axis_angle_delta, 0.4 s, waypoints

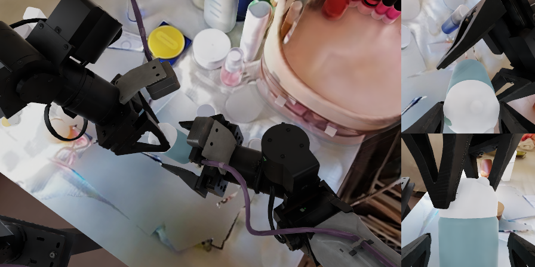R 223 37 160, 12 96 -27, 99 -13 -1, 67. L 226 69 195, -9 -69 -72, -67 -49 55, 45. Camera 112 -25 704, 25 6 -97, 23 -97 0

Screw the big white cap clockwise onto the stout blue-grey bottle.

right position: 0.0 0.0 0.0; gripper: 0.0
left position: 0.0 -0.1 0.1; rotation: -0.98 -0.16 -0.08 0.3; gripper: 0.0
